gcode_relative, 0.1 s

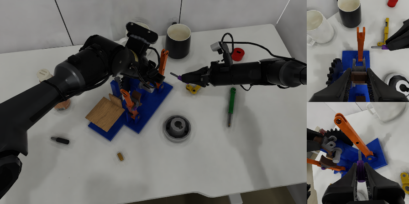R 435 -118 109, 29 87 -40, 58 -49 -65, 10. L 426 -2 169, 45 -35 -82, -62 -78 0, 24. Camera 24 15 687, 50 -4 -86, -8 -100 0

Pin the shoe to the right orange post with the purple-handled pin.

T1 G91 G1 X0.0 Y0.0 Z0.0 A0.0 B0.0 C0.0 S0.0
T2 G91 G1 X1.5 Y-1.4 Z-3.2 A0.1 B0.2 C0.0 S0.0
